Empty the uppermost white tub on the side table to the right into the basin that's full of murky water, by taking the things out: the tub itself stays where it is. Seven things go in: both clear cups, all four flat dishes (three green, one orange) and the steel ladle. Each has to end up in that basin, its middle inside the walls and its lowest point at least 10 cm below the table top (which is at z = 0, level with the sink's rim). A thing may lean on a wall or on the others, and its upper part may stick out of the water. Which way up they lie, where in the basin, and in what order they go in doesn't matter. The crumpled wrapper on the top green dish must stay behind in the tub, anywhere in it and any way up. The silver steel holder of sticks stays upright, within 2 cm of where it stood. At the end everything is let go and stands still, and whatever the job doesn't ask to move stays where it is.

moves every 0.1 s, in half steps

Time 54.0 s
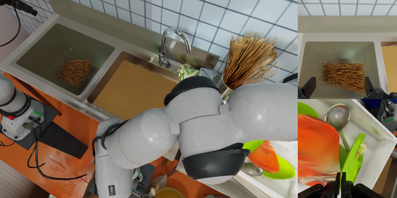C564 R611670292449586508415448511005e531591276 L374642427525588541587498451090e314598289

R455382506491504460494
R454422504492504469500
R451454504495506484500
R460478499498506494500
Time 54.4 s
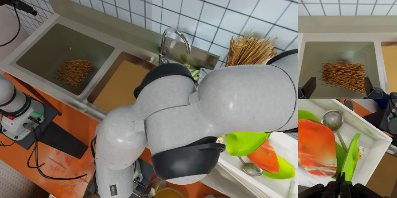C564 R608658293463593506408463511003e517580275 L374642427525588541587498451090e314598289

R476496498498508501497
R488500497498506501497
R490494500498506501497
R494488502
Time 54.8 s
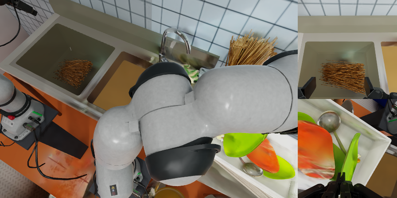C564 R606660292463593506408463513003e515579275 L374642427525588541587498451090e314598289

R495486504
R495486504
R495490504
R495494504
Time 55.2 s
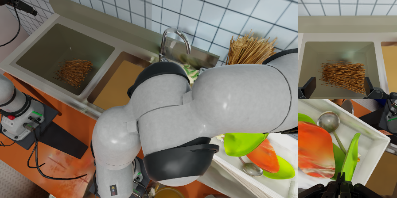C564 R606658292464593506408464515003e514579275 L374642427525588541587498451090e314598289

R494498502
R494500502
R496502501
hold
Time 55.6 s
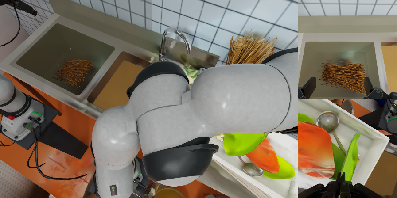C564 R606658293464593506408463515003e513578275 L374642427525588541587498451090e314598289

hold
hold
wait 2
R487458509499486496497
R474416519499472491497
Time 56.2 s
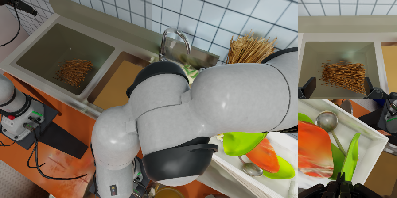C564 R604656293463593505408463513003e512578275 L374642427525588541587498451090e314598289

R455406533497464490497
R442412542496464488497
R434434546496464488497
R448466528499474491497
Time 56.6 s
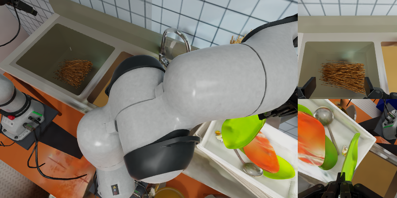C564 R596643301468595499405468499003e504574275 L374642427525588541587498451090e314598289

R444486526498474494497
R440494526498472494497
R434494536497468492497
R450496529497474492497
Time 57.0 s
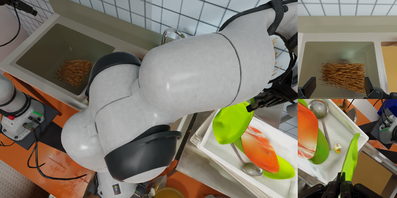C564 R588641306469595495406468490003e496572275 L374642427525588541587498451090e314598289

R448496533497472490497
R446500534497470490497
R438502540497468490497
R452504530499474491497
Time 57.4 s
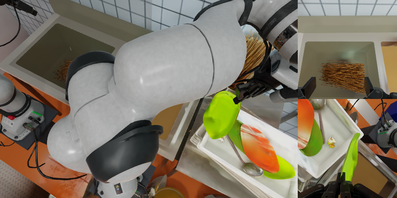C564 R578640313472595489407470479003e489571275 L374642427525588541587498451090e314598289

R451508531499472491497
R449512532497468490497
R442516540497464490497
R456514532499472491497
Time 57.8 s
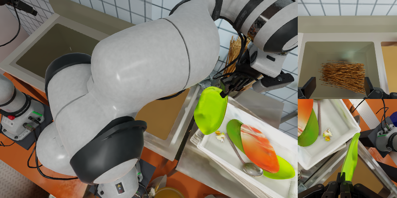C564 R569641319475595484410471468003e482570274 L374642427525588541587498451090e314598289

R454520531499470491497
R454526531497468492497
R447532539497464492497
R461526531497472492497
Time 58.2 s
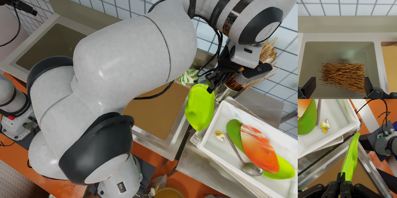C564 R558645326479595478415471456003e476570273 L374642427525588541587498451090e314598289

R461530531497470492497
R460536529498470494497
R453544534496466495497
R466534528498472494497
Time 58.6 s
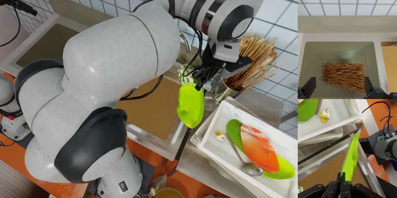C564 R551650331482595473420470448003e473570273 L374642427525588541587498451090e314598289

R466540528496470495497
R467544529496470495497
R460554534496466495497
R472542526498472497497
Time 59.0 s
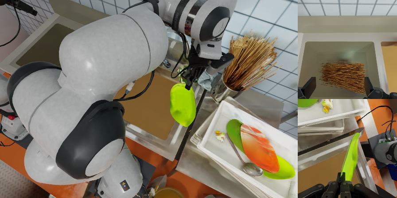C564 R542658336487594467428468438003e471570274 L374642427525588541587498451090e314598289

R473548527498472497497
R474552529497472500497
R470562534497468500497
R480552530497474500497
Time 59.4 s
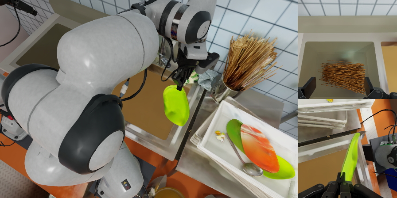C564 R536665339491593464434467432003e470570274 L374642427525588541587498451090e314598289

R481558531496474501497
R482566536495472504497
R476576542495470504497
R484564539496476505497
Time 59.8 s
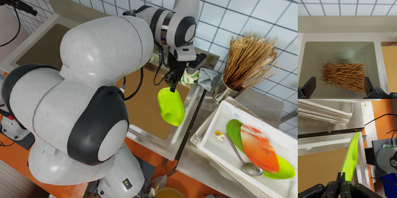C564 R531673342495591460442465427003e471570276 L374642427525588541587498451090e314598289

R479566540494476505497
R479570543494474505497
R473578547494472505497
R479564543496478505497
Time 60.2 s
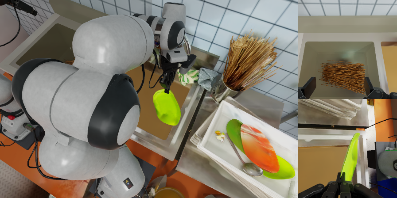C564 R526683345498590456451460422003e475570280 L374642427525588541587498451090e314598289

R478568541494478505497
R476572542494478505497
R470582547494476505497
R476568542494482505497
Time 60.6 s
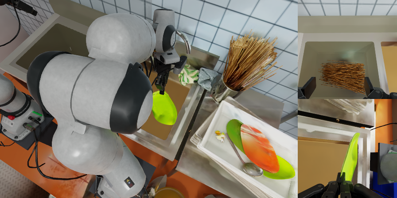C564 R521692348502588452461456419003e480571285 L374642427525588541587498451090e314598289

R473574542494482505497
R473578542493480508497
R470584547493476508497
R476570545495482506497
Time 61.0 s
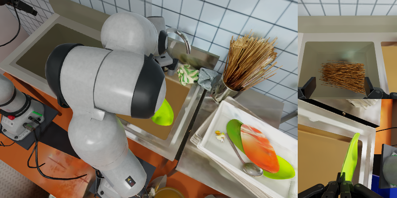C564 R515703351506585448471451418003e487574293 L374642427525588541587498451090e314598289

R474574546493482508497
R474580546491480509497
R470588547490478510497
R475576543491484509497
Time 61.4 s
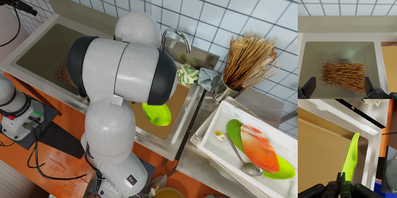C564 R511713353509582444481446418003e493578301 L374642427525588541587498451090e314598289

R471582541491484509497
R472586540491482509497
R469596540490480510497
R475580538491484509497
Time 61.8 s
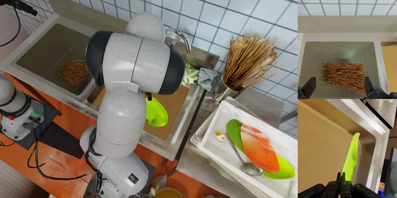C564 R506723355512579440491441420003e499584310 L374642427525588541587498451090e314598289

R476586535491484509497
R478592531490484510497
R477602529490482510497
R480584527491486509497
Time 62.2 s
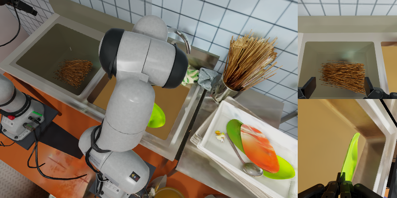C564 R502734357514577437500437423003e503592319 L374642427525588541587498451090e314598289

R479590525490484510497
R479596523490482510497
R478604521487480512497
R481588519488484511497
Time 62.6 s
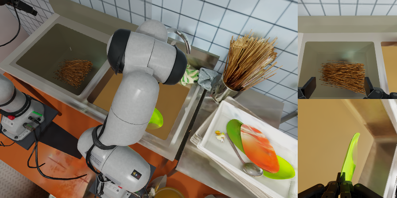C564 R499745357516574435507433426003e504601327 L374642427525588541587498451090e314598289

R482592516490486510497
R485596513490486510497
R484604512490484510497
R487586512491488509497
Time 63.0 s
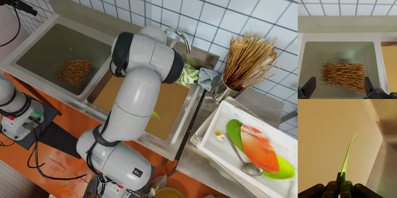C564 R496756357518571432513430430003e505611334 L374642427525588541587498451090e314598289

R484594512495492506497
R484598512499494506497
R485600511501496504497
R488590507
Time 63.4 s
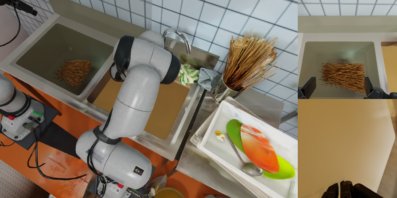C564 R493767357518571431516429431003e504619339 L374642427525588541587498451090e314598289

R493582508
R497574510
R501558512
R501550512500498500527
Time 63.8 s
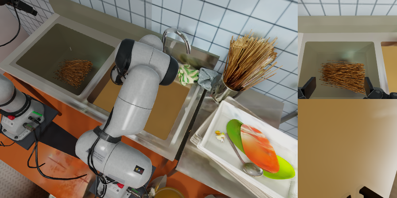C564 R492774357517570431517429432003e504625342 L374642427525588541587498451090e314598289

R501546514500498500527
R501544514502498499526
R501544514502498499513
R501546512
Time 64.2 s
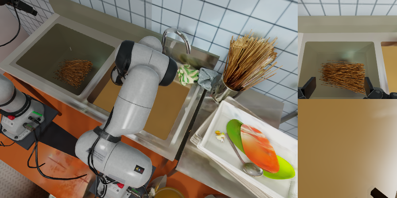C564 R492776358517570431517429432030e503628343 L374642427525588541587498451090e314598289

R500546510
R500548510
R500548510
R501542509
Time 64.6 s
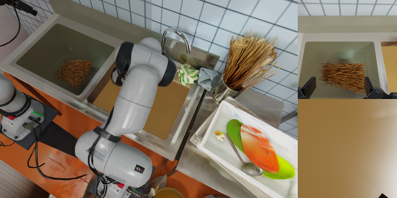C564 R492779358518570431517429432030e503630344 L374642427525588541587498451090e314598289

R501536509
R502530506
R502526506
R502526506
R502526506
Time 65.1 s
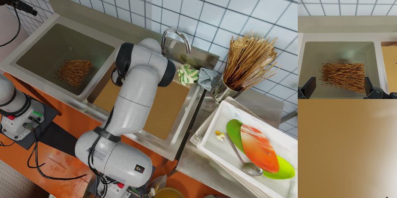C564 R492781359518570431517429432030e503632344 L374642427525588541587498451090e314598289

R501524504
R500518503
R501510502
hold
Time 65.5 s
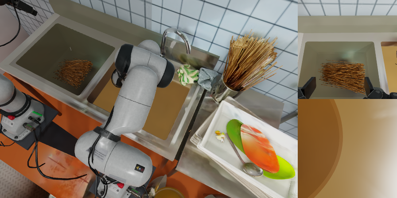C564 R492784359518571432517429432030e502634345 L374642427525588541587498451090e314598289

hold
R501494502
R500494500
R500494497
R500494497
R500494497
R500494497
R500494497
R500494497
R493456525500498503500
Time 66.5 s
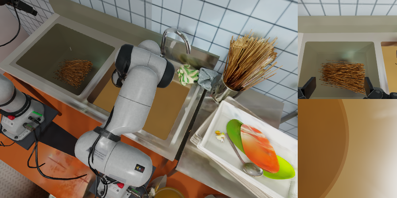C564 R492784360518571432517429431030e502635345 L374642427525588541587498451090e314598289

R487416554
R496372560503486510500
R506342552503478518500
R522328526505472524500
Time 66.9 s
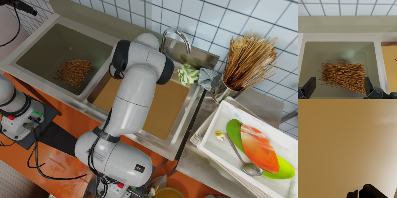C564 R492770370522573436526432431030e501625342 L374642427525588541587498451090e314598289

R533326498504470526500
R546330469506468528500
R555336450506468528500
R560346436506466528500
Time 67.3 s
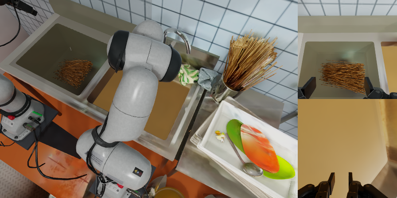C564 R501746371524578442547439436030e502604331 L374642427525588541587498451090e314598289

R563354430508464529500
R565362423509462526500
R568368416510462525500
R571372411511462522500
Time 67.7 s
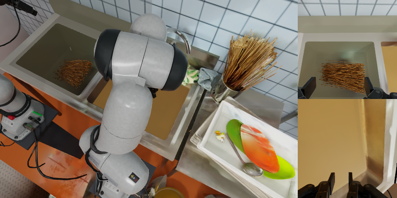C564 R512727362524583450567448447030e499586312 L374642427525588541587498451090e314598289

R573376410511462519500
R576376410510462517500
R576376410511462515500
R576376415512460513500
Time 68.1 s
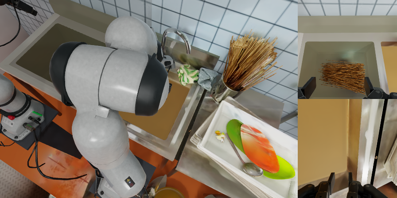C564 R525710350525587457581457461030e485573291 L374642427525588541587498451090e314598289

R578378416513460511500
R580380417513460511500
R582384416513460511500
R585392416514458509500
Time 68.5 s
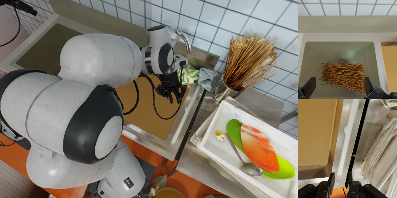C564 R539693337528589465590463478030e467571273 L374642427525588541587498451090e314598289

R585400416514456509500
R573418424514460509500
R562432432512466506500
R556444442511468505500
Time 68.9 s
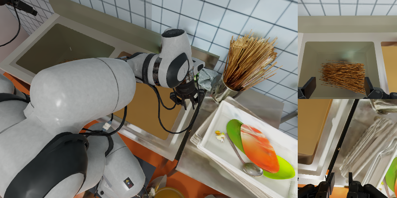C564 R550681324529592475595469495030e456573260 L374642427525588541587498451090e314598289

R542458459508476504500
R548462457507476502500
R555462453506474501500
R565458443506472498500
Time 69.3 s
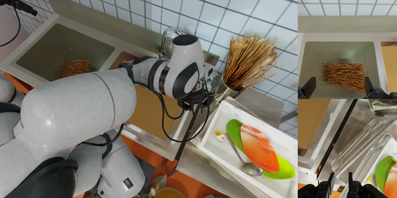C564 R557677317529594480596472507030e453574255 L374642427525588541587498451090e314598289

R553462451506478498500
R554464446505476496500
R558464443505474496500
R564464436505472496500
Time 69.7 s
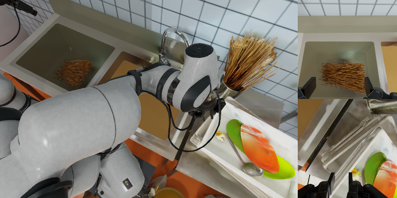C564 R565674309530594486594472518030e452575252 L374642427525588541587498451090e314598289

R553470447505478496500
R555472443505478496500
R558474440504474495500
R565474433504472495500
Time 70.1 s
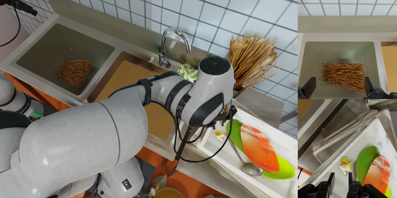C564 R572672302531594491592472528030e452576250 L374642427525588541587498451090e314598289

R555476443504478495500
R555478440502478496500
R561478438502476496500
R570478429501474494500
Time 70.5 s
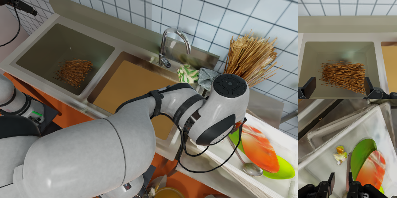C564 R580672292533594498587471540030e453576247 L374642427525588541587498451090e314598289

R564480438501480494500
R567486436501480494500
R573490434499480496500
R580494429499478496500
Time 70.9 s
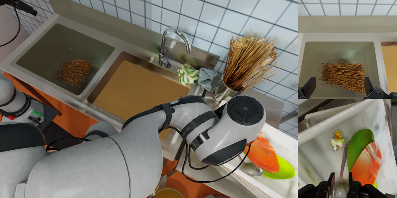C564 R586671283535594504581468550030e454577244 L374642427525588541587498451090e314598289

R574496439498482497500
R571500448496484498500
R564500458496486498500
R561498465496486498500
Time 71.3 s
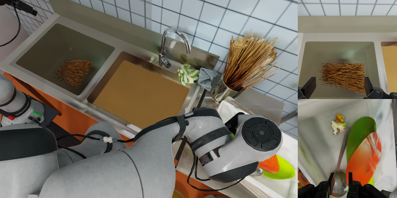C564 R593672275536593507575467557030e458576243 L374642427525588541587498451090e314598289

R558496468499490498500
R552494472499492498500
R547494476499494498500
R543494481500494500500
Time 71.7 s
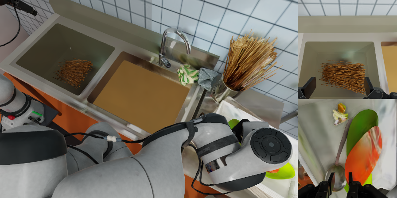C564 R596672271536593508572467561030e462576242 L374642427525588541587498451090e314598289

R541494482
R540494483500496500500
R541492482
R538492485500498500500
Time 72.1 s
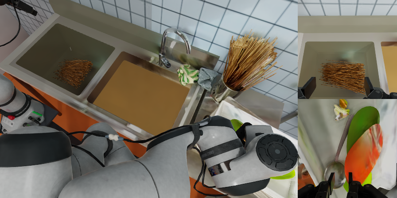C564 R598673269536593509570467563030e463576242 L374642427525588541587498451090e314598289

R533492488
R531492492
R528492494
R526492496
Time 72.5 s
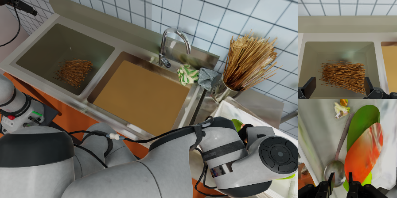C564 R599673268536593509570466563030e464575242 L374642427525588541587498451090e314598289

R526492496
R525494494
R519496496
R510500497
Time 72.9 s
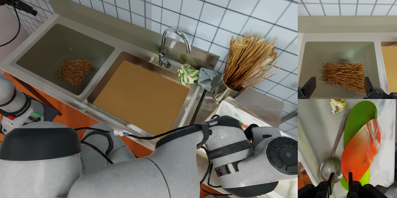C564 R602672268536593509570467563030e467575243 L374642427525588541587498451090e314598289

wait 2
R496498501
R494496502
R494496502
R494496502
R494496502
R494496502
R494496502
R494496502
R500526507505500494500
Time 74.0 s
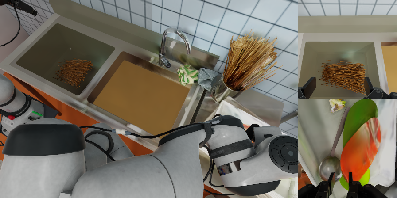C564 R603672268536593509570467563030e468574244 L374642427525588541587498451090e314598289

R508554514509502489500
R505560514507502490500
R508564511
R516560508
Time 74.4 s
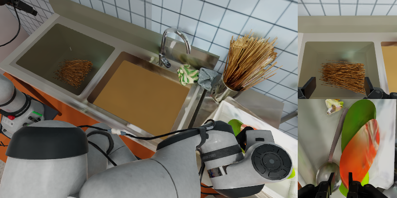C564 R603677269541590513569460560030e469574243 L374642427525588541587498451090e314598289

R525556507
R530556503
R527554500494500502500
R528550497494500502500
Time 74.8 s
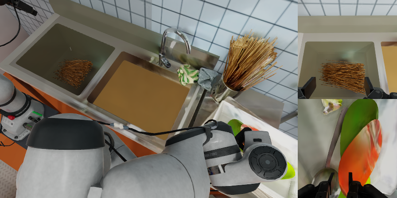C564 R605683271541590514569459560030e475573246 L374642427525588541587498451090e314598289

R524540495494500502500
R522532494491500501500
R520520493491500501500
R517516493493500500500
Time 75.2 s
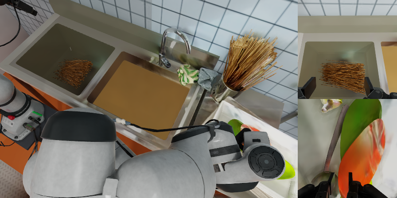C564 R606687272541590514568459560030e479573248 L374642427525588541587498451090e314598289

R516514491494502502500
R516512491494502502500
R514512492494502502500
R514512492493500500500
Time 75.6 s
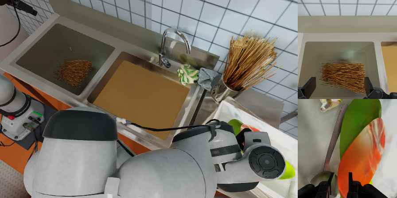C564 R607687271541590514569459560030e480572248 L374642427525588541587498451090e314598289

R510514490493500500483
R503514488494500502483
R500510490496500501472
R498506494498500501485
